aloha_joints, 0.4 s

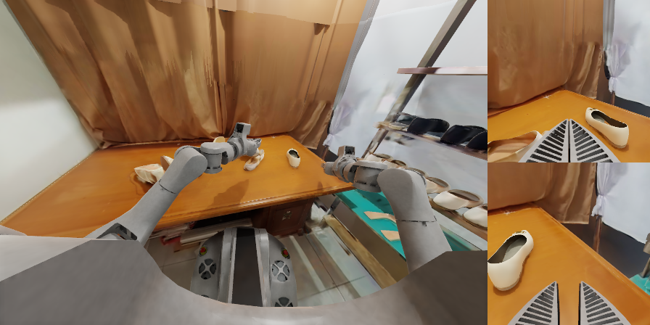R joints -86 -25 17 -129 54 -65 -36, 365 -417 240, 85 -22 -48, -25 -97 0, 26. L joints 65 24 26 -126 -43 48 17, 398 -52 353, 83 -52 -20, -53 -85 1, 0. Base. Camera -238 26 635, 84 -1 -55, 1 -100 3
[1.139, 0.421, 0.459, -2.202, -0.743, 0.842, 0.294, 0.00, -1.500, -0.440, 0.299, -2.243, 0.945, -1.141, -0.636, 0.21, 0.000, 0.000, 0.000]

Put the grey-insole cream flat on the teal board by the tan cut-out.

[1.139, 0.421, 0.459, -2.202, -0.743, 0.842, 0.294, 0.00, -1.212, -0.510, 0.075, -1.997, 1.022, -1.154, -0.662, 0.22, 0.000, 0.000, 0.000]
